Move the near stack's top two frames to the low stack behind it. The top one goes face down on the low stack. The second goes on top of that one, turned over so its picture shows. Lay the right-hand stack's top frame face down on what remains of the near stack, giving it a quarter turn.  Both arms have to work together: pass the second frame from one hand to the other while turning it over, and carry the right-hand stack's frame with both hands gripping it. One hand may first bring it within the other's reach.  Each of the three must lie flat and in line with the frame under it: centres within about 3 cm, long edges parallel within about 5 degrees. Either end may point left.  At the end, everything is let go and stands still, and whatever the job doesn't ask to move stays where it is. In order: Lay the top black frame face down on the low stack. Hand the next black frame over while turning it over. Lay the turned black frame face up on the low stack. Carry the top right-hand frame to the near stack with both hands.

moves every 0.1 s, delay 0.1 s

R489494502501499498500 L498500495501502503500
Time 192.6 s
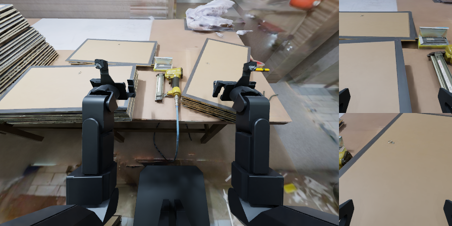C559 R562583338499538593600503500100e574608229 L450581338501534594600502499099e435607228

R479488504501498497500 L495499490502504507500
R455476509503494496488 L489499479502507513495
R440466513505493494489 L484498472503509518500
R431461514506491494486 L481497469504509520494
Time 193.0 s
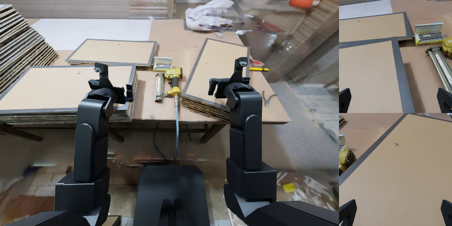C560 R553580340500538593600494502090e570608234 L449580333505531595598514490096e427605223

R432462513506491494492 L482497469504509519500
R437466512505492493487e483490544 L484496470504510519495
R437471511504491493492e489487545 L483496470504510520500
R444476508505489489488 L483496470504509520494
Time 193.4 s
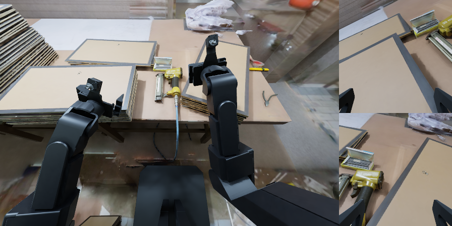C560 R529565345494531595598484511072e560606250 L444579322512527596589540477089e410596209

R452481504505488489492 L483497470504509520500
R458487498504486488494 L484496471504510520495
R463489495505485487500e516486527 L483497471504510520500
R471494491507483486500e530486523 L484497471504510520494
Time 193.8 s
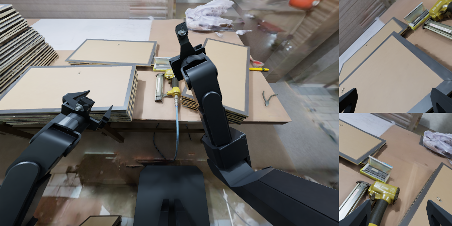C560 R510558346482527595590466527061e561601262 L438578310519524595571563470082e396581195

R480501489507482482500 L485498470503509520500
R487506483507481482500 L485497471503510520494
R488503478508479483500 L486496471503510519500
R493503476509479483500 L485497471503510520495
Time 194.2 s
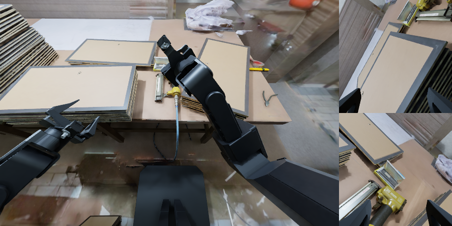C560 R502561342463526589569444545061e574596269 L432577298527524593546582466074e389564182

R493502477509478484500 L486497471503510519500
R492504476509478483500 L486497472503510519495
R493504476509479483500 L486497473504510519500
R491505475508478483500 L485497472504509518494
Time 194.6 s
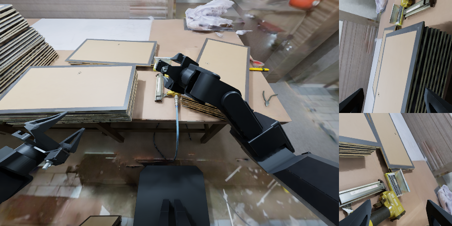C560 R498564333444529578536425555061e589588273 L427576287535527590516593467067e388548171

R491504476509478483500 L483499471503508518500
R491504476508478483500 L484502476502504514500
R491505475508478483500 L485503482501502509500
R491505476509478483500 L490502491500500505500
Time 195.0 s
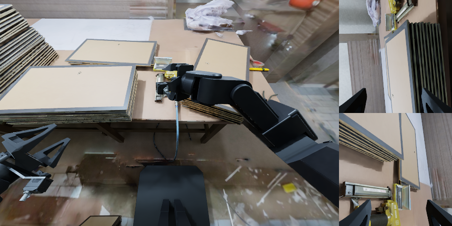C560 R495568324430538561498415552061e598577280 L424574277541529587491596472062e391537163

R492506476509479482500 L491504496499498502500
R492506477509479483500 L495503498
R491505476509478483500 L495503498
R494505480507482486500 L495503498
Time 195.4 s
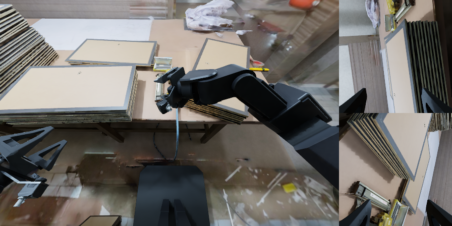C560 R491572315426552542462415537061e599566289 L423574276541530586488595473062e392536161

R493501484506486490500 L495503498
R494501489503492495500 L496502499
R493497492502496499500 L498501499
R495497494
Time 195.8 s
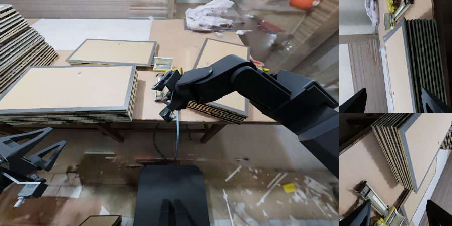C560 R491573312428560535446420526061e598559294 L422574276540530587488595472062e393536161

R495497493
R495497493
R495497493
R496498495
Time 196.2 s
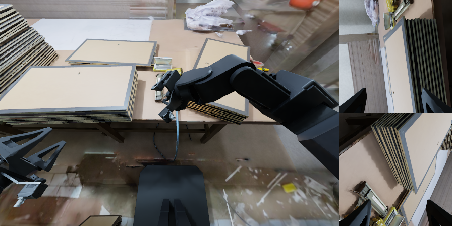C560 R490573311427560534446420525061e598559294 L422574276540530587488595472062e393536161

R498499497
R499499498
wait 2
B505500505
B510500510
B515500515
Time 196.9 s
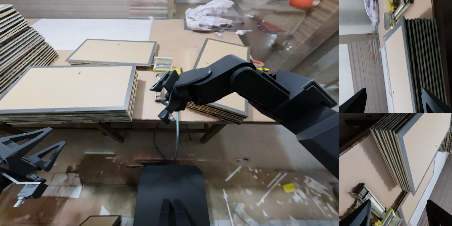C560 R489573310427559534446419524061e597559295 L422574276539530587488595472062e393536161

B518500518
B520499519
B520499519
B520499519
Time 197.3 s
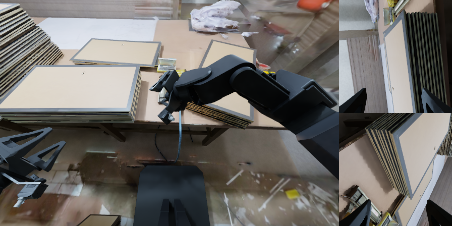C559 R489569306426559532446419523061e597556293 L422571270538530588489595472062e396533155

B520499519
B519500519
B519500519
B519500519
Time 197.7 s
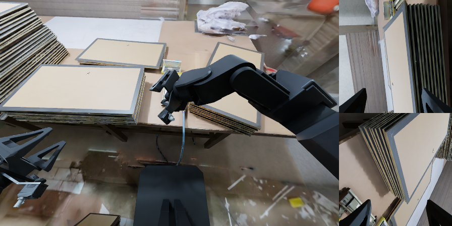C559 R489568308426559533446419524061e597554294 L422570273538530587488595472062e395531158

B519500519
B520500519
B520500519
B520501519
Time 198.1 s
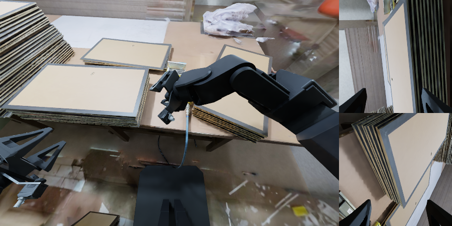C560 R488574311427559533446419524061e596560296 L421576276539530587488595472062e393537161

B520501519
B520501519
B520501520
B520501520
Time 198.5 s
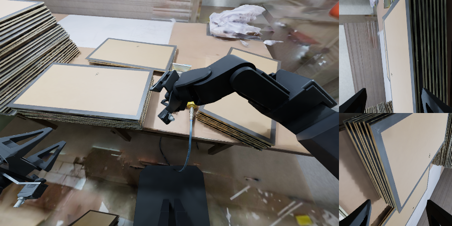C559 R490572313427559534446419524061e598558297 L422574278539530587488595472062e394535163

B520501519
B520501519
B520501519
B520501519
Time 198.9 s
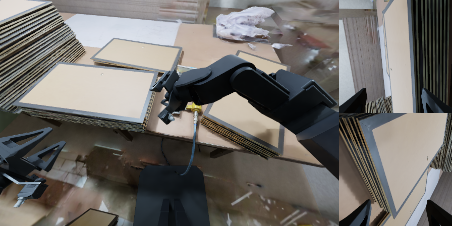C559 R486572311426559533446419524061e595558297 L419573275538530587488595472062e392535160

B520501519
B520501519
B520501519
B520501519
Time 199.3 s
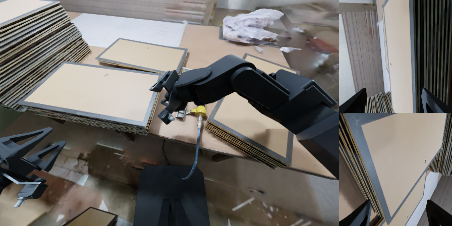C559 R488571311427559533446419524061e596557296 L421573275539530587488595472062e393534160

B520501519
B520501520
B520501519
B520501519
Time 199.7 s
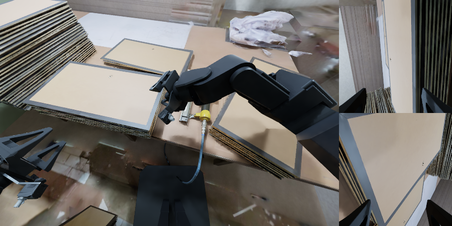C560 R487573309426559532446419523061e596560296 L421575273538530588489595472062e395537157

B520501519
B520501519
B520500519
B520500519
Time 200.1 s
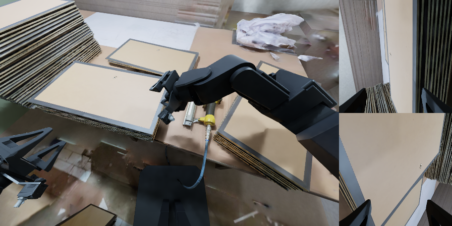C560 R489571311427559534446419524061e596558296 L421573277539530587488595472062e393535162

B519500520
B520501519
B520501519
B520501519
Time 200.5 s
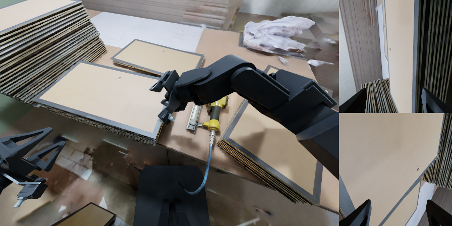C559 R487573313427559533446419524061e595559298 L420575278539530587488595472062e392536163

B520501519
B520501519
B520501519
B520501520
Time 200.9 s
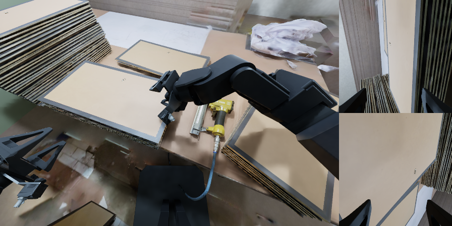C560 R487573308426559532445419523061e595559295 L421575271537530588489595472062e395537156

B520501519
B520500519
B520500519
B520500519
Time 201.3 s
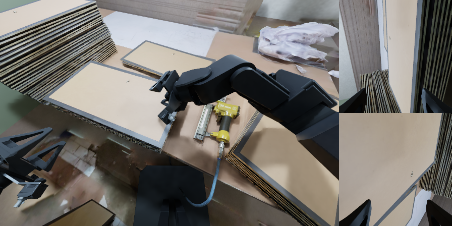C559 R490571311426559532446419523061e598558297 L423573275538530588489595472062e396535160

B515501514
B510501508
B506501504
hold
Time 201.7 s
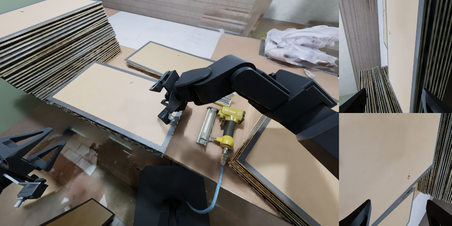C560 R492567309427559533446419524061e600553293 L424569274539530587488595472062e396530159

hold
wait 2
R500507501
R499516501
R500527501499500500500
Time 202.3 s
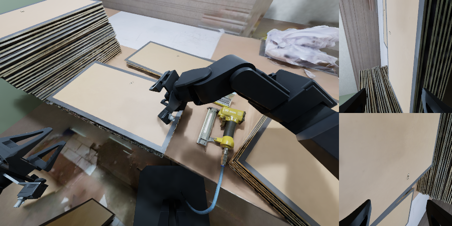C560 R491567309426558534446419522061e600554293 L424569274539530587488595472062e396530158

R502537498497500500500
R505537500497501498500
R509532501498502497500
R508522502
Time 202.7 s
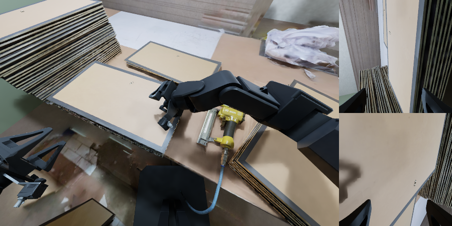C560 R490576308424557532447418522061e600558290 L424569274539530587488595472062e396530158

R508519500
R509519501
R510520501
R513523500498501498500
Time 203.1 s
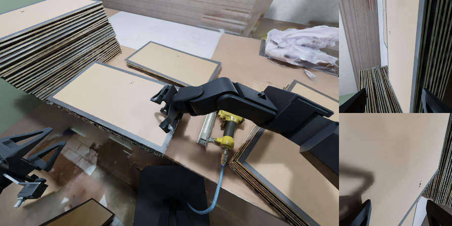C560 R491581308424557533448418521061e602559288 L424569274539530587488595472062e396530158

R513524499498501498500
R515525498499502497500
R517529497498502496500
R522531495497502495500
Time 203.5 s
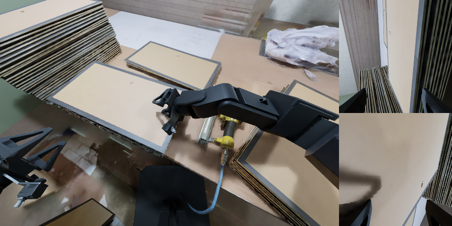C560 R492583307423554533450416520060e604560286 L424569274539530587488595472062e396530158

R526533493497502494500
R530534491496502493500
R533535489495502492500
R534536488495502491500
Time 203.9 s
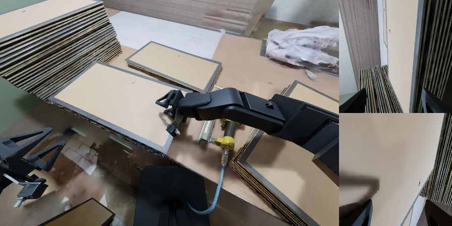C560 R495583307421550534453414518058e609560283 L424569274539530587488595472062e396530158

R534537487494502491500
R533536486494502491500
R534537485494502491500
R534536485494502491500
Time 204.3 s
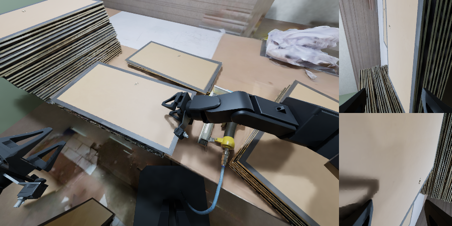C560 R501583305420550535454413518057e614558279 L424569274539530587488595472062e396530158

R534536485493502491500
R535534484493501489500e522495480
R537527484494501490500
R530515487494502492500
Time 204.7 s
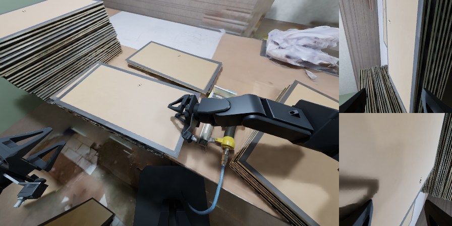C560 R507583302421551535452414518057e620556275 L425569274539530587488595472062e396530158

R527501490494502493500
R534493485493502492500e523480487
R533478489499502494500
R518473494
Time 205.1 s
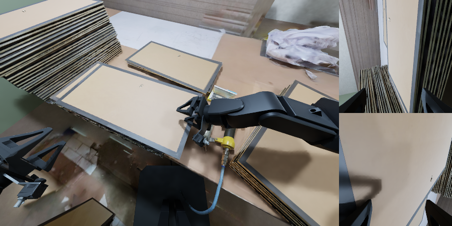C560 R514583298426559531446419524059e625551273 L425569274539530587488595472062e396530158

R512474498504499501500
R511488498
R507498500
R503502500
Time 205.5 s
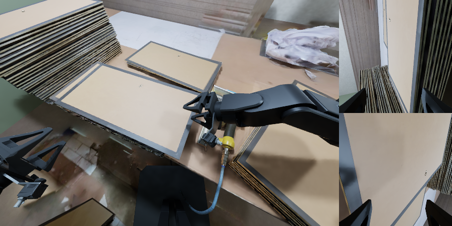C560 R519575296426559531446420524059e629546270 L425569273539530587488595472062e396530158

R503504500
R500500500
hold
hold
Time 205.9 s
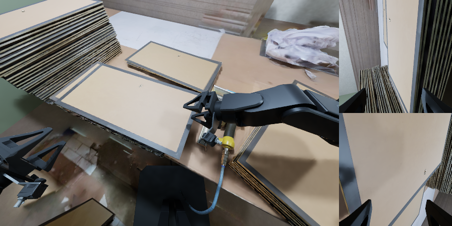C560 R519575297426559533446419524059e629546270 L425569273539530587488595472062e396530158

hold
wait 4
R505502497501499502500
R511505496501499503500
R522519494500501501500
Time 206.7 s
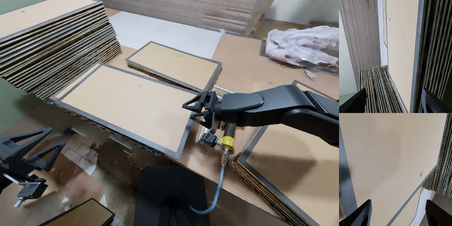C560 R519574296424556532448417521059e630546269 L424569273539530587488595472062e396530158

R527526495501502501500
R520536492
R515541496497501498500
R506537503497502498500
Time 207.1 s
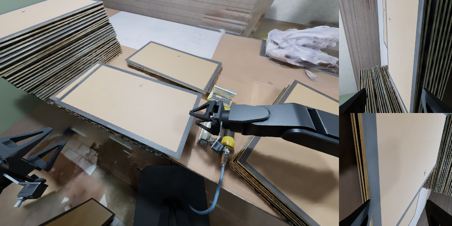C560 R524581294421551533452414517059e635546260 L425569274539530587488595472062e396530158

R503536505497503497500
R492525508 Le503505498
R484518507 Le503505498
R480510509 L499499501
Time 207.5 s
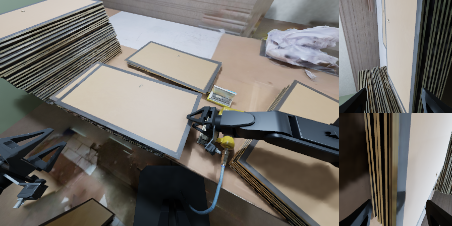C560 R522590295422553533451415519059e633551260 L425569273540531586488595471062e397530158

R480507511 L499499502
R484502511500500502500 L500499501
R488499510502500504500
R499497507503501507489
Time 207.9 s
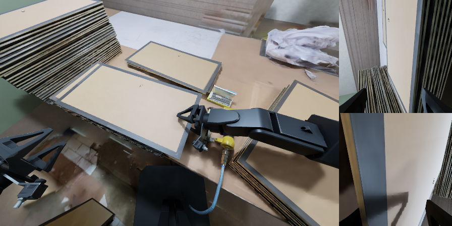C560 R514590298420550533454413519059e627557265 L424569273539531587488595472062e397531158

R502494504504501511489
R507493501505502513483
R511492502506502513490
R512493504505502512480
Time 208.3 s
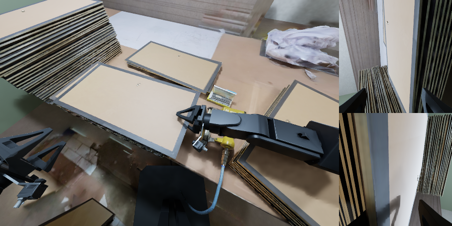C560 R512585297411531535471405512041e628559261 L424569273539530587488595472062e397531158

R511494506505503511485
R511497506505503508477
R509499505504502506485
R509499506503502505487
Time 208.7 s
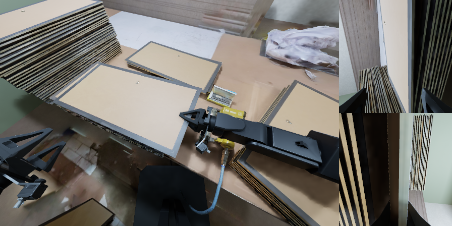C560 R513581297408513537488401505012e629561255 L424569273539530587488595472062e397531158

R509501505502502503490
R508495505502502502491
R507486505502502503491
R509476510503502504491
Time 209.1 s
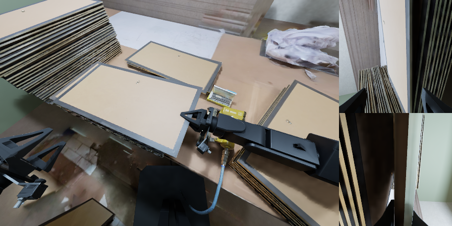C560 R514580297407508537493400504010e630562254 L424569273539530587488595472062e397531158

R511467513504502507491
R515466523506502506491
R518468534506502506491
R524476548506503504490
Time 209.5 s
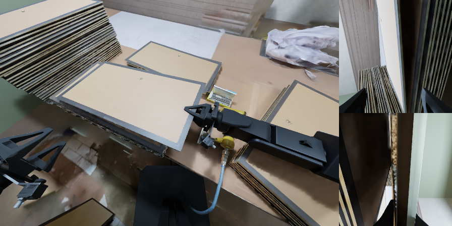C560 R517576302408504538498400505011e631559253 L424569273539530587488595472062e397531158

R529481557506504502490
R531484561505505501490 L502500506499500501500
R531484561505506501490e499494509 L504501511498500501500
R531483560506505502490e497497510 L512499521497502501500
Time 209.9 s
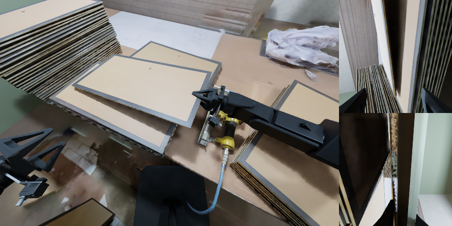C560 R527575319408505540497400505011e632555257 L423570274536533587488595470062e396532160

R529482561505505503490 L520498528495504502500
R527482561505505503490 L527496534495506502500
R528481561505505503490 L528497536495505502500
R529481562505505502490 L527498536495505503500
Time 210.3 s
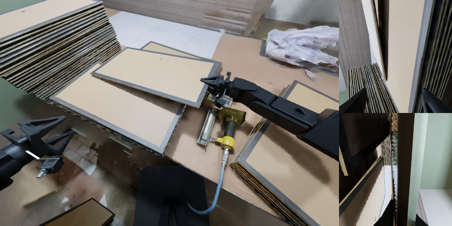C560 R537576339410505542497400505011e630554262 L426572285533541585486591462062e386535174

R530480563505506502490 L527498535494506503500
R531481563505506503490 L526500534493505503500
R532482563504506503490 L522501535493504504500
R532481563504506502490 L518505535492504504500
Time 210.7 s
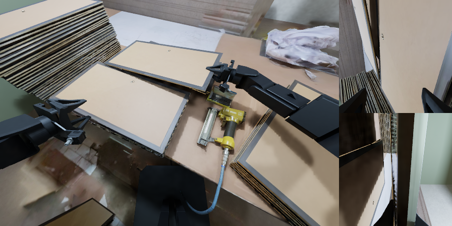C560 R547577358411506545496400505011e625554271 L435572300533549581483587454062e374535200

R532478563505506503490 L515506535492503505500
R527475554505506503490 L510505529493501504500
R522475545505506503490 L509502523495501502500
R515476527505503503490 L506506510496500500500
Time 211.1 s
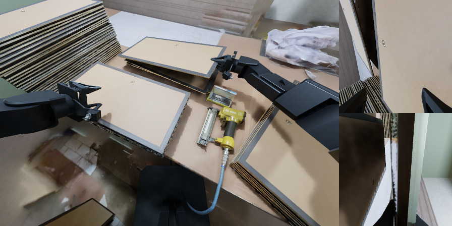C560 R557578377413507548495400507011e617552281 L440572313532558575475582448062e370535223

R507477515506502503490 L505506502
R502476508506501503490 L500503498
R500474507506500503490 L500504497
R499474506506500503490 L500504497
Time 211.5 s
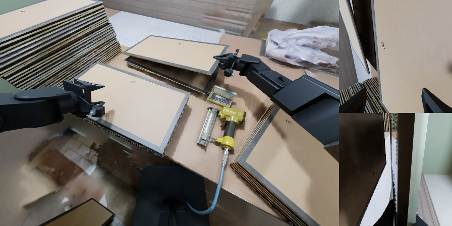C560 R560578380414507550495400507011e615551283 L442573315532559574476581447062e371539227

R499474507506501503490 L500503497
R499477506505501503490 L500504497
R499483503503500502490 L499502498
R497492500 L499502499
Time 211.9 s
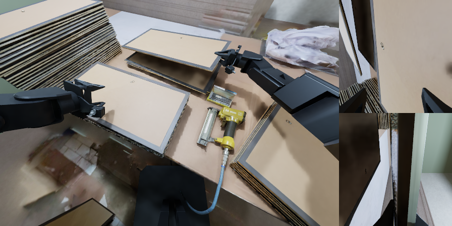C560 R560573382414504551497400503011e615550284 L442573315532559574476581446062e371539227

R498498499
hold
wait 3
L499502502
L498506504500501500500
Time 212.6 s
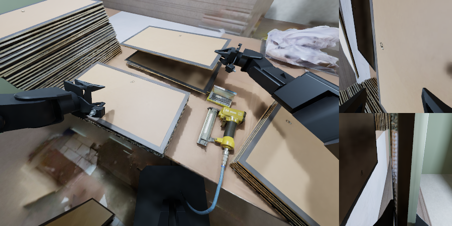C560 R559572382414503551498400502011e615550284 L442573315532559574476580446062e371539227

L498515505
L497521505501500500500
L501525501
L502527497
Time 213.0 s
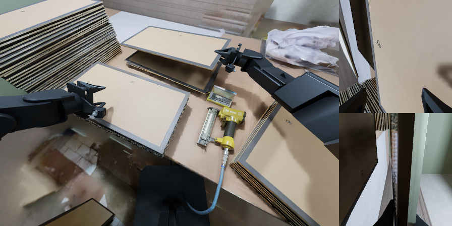C560 R559572382414503551498400502011e615550284 L440578317533558574475581447062e372540227

L501520497
L501516496
L501513496
L501513495
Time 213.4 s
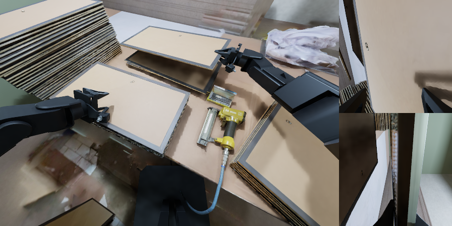C560 R559572382414503551498400502011e615550284 L440584316533559574475581447062e373543225

L501516493
L500522492
L498527489497500500500
L496532486495499500500
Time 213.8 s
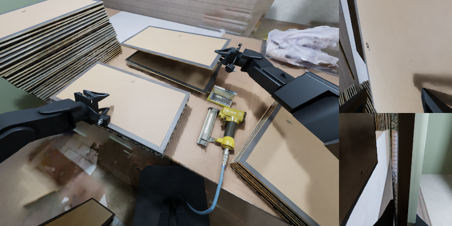C560 R559572382414503551498400502011e616550284 L440585316534555576475584451061e373543223

L493533481493498500500
L491534477492498500500
L490533473491499502500
L489533469489500503500e495481491
